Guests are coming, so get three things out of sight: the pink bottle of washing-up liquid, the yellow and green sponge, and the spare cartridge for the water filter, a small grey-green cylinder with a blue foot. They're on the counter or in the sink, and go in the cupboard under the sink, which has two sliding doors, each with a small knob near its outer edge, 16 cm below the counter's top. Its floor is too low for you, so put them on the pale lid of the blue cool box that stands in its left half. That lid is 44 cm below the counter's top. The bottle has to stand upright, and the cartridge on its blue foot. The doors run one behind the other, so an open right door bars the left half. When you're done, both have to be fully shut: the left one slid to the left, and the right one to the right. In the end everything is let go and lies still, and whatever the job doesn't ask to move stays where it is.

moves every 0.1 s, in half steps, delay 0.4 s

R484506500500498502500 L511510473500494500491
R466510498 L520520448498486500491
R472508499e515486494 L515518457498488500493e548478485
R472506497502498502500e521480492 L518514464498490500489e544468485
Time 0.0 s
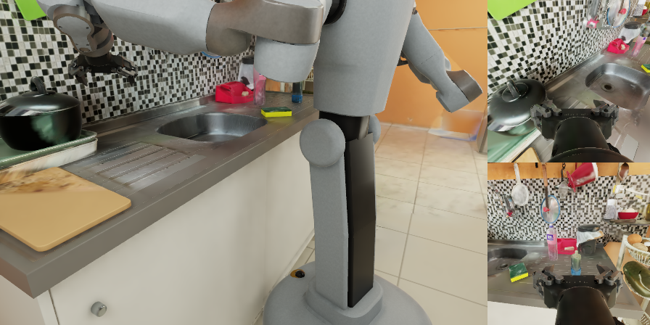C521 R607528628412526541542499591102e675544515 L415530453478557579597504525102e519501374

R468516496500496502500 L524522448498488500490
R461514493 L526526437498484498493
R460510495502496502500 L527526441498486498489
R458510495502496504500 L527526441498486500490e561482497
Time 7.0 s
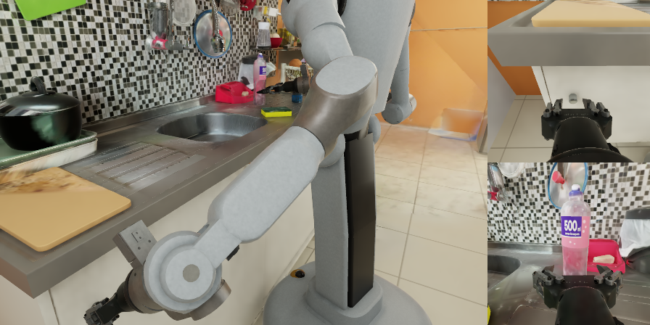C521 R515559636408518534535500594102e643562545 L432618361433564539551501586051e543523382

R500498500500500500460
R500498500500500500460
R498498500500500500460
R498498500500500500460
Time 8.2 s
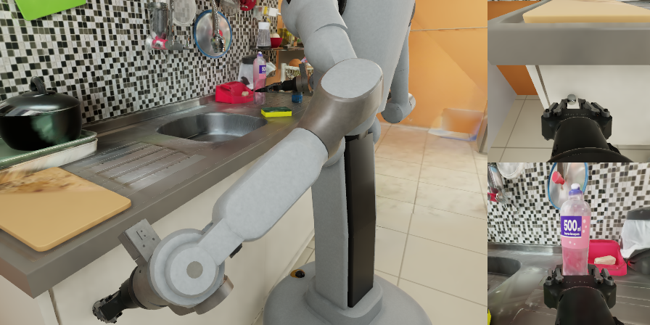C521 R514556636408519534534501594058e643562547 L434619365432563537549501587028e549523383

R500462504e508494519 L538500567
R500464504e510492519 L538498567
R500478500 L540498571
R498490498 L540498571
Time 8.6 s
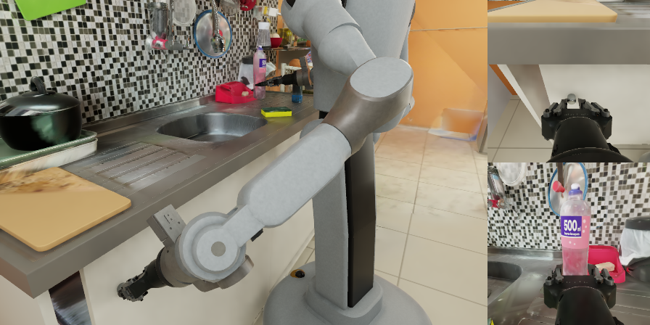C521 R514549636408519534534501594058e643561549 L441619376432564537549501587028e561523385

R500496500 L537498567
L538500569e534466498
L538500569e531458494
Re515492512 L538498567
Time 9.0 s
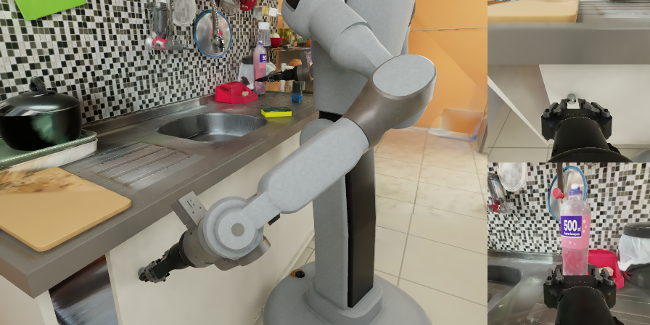C521 R514545637408518534535500594058e644561551 L449619388432564537549501587028e571521388

Re516490514 L542498571
L540498571e527464497
L537498567e514454486
L540498571
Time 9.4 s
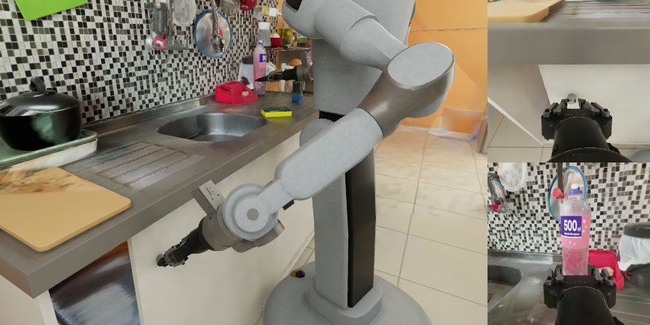C521 R514545637408518534535501594058e645560552 L455619400433564537549501587028e578516389

L542498573
L540498571e511466493
Re516490514 L540498571e500458482
Re518490516 L542498571
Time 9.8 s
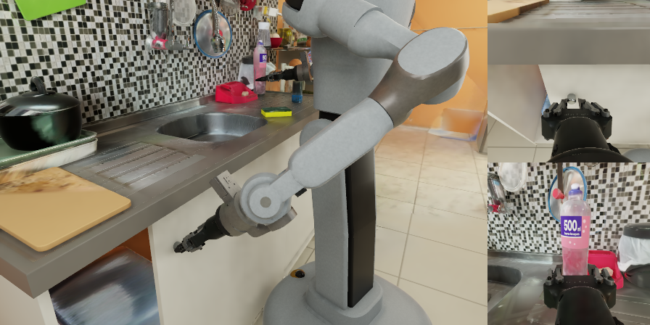C521 R514545637408518534535500594058e646559553 L462619411433564537549502587028e582510389

L540498569
L540498573e499474490
L540498571e488468480
L538498567
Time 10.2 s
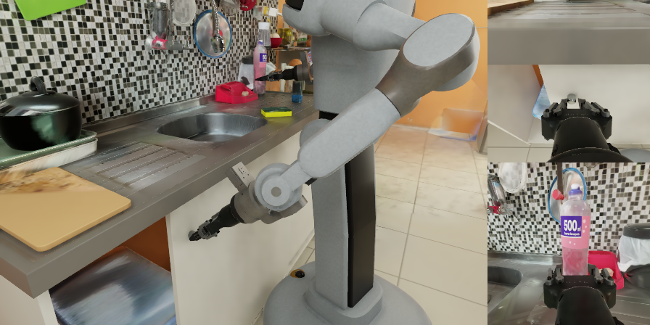C521 R514545637408518534535500594058e648559554 L469619423432564537549502587028e585505388

L542498571
Re516490514 L542498573e491484489
Re518488516 L538498569e476482479
L542496571
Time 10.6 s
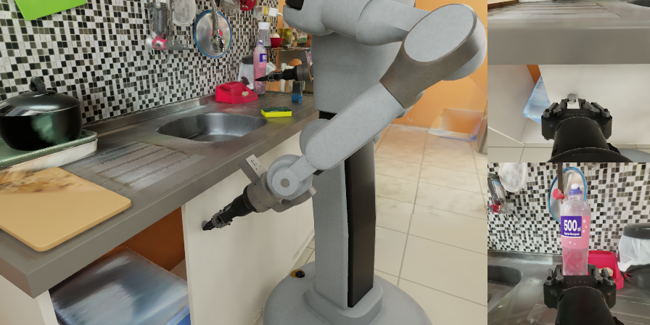C521 R514545637408518534535500594058e649558555 L476619435433564537550502587028e585501387

L542496571
L538496567e483498488
L525498545e461494473
L520498537
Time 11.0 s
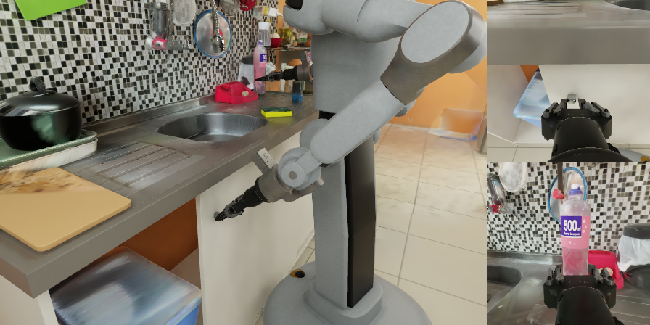C521 R514545637408518534535500594058e650557556 L483619447433564537550502587028e584500386

Re514488514 L519498530
Re516488516 L519498530e466500482
L520498533e451498472
L519498530
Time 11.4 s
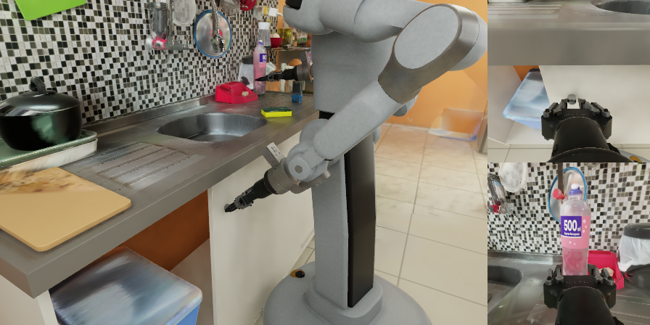C521 R514545637408518534535500594058e651557557 L488619456433564538550501586028e580500384

L513498524
L510500517e464502484
L508500515e454500479
Re514488514 L510498517
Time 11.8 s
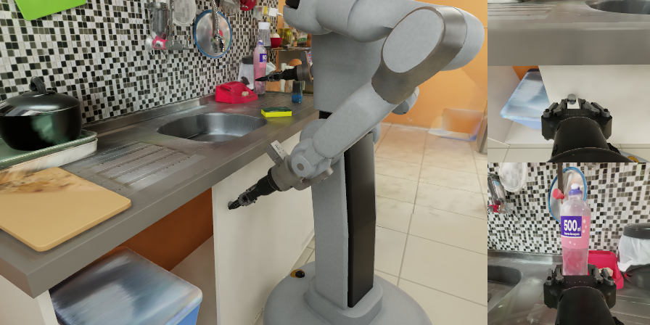C521 R514545637408518534535500594058e652555558 L491619460433564538550501587028e575500381

Re514488516 L512498520
L512498520e479504493
L509498513e473502491
L505498509
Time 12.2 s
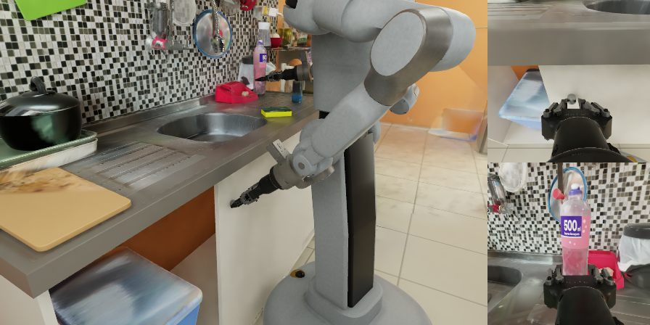C521 R514545637408517534535501594058e653555558 L492619462433564537550502587028e570500379

L503498506
L503498506
L503498506
L503498506
